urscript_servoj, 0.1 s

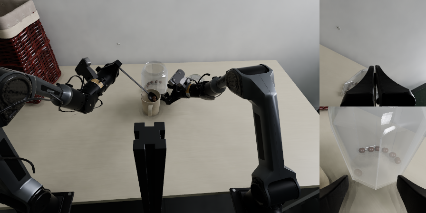R joints 12 137 -77 -66 -41 34, 489 -59 28, 51 72 -48, 82 -57 0, 79. L joints -22 104 -41 1 -54 -50, 442 130 213, 93 -36 -4, -20 -62 76, 3. Camera -154 -5 651, 66 -3 -75, -3 -100 2
servoj([0.2169, 2.3951, -1.3421, -1.1438, -0.7171, 0.5997]) # right
rq_move(52) # right
servoj([-0.3870, 1.8097, -0.7178, 0.0117, -0.9451, -0.8746]) # left
rq_move(248) # left

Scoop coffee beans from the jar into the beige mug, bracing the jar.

rq_move(50) # right
servoj([-0.4882, 1.8148, -0.7842, -0.0200, -0.8863, -0.5210]) # left
rq_move(255) # left
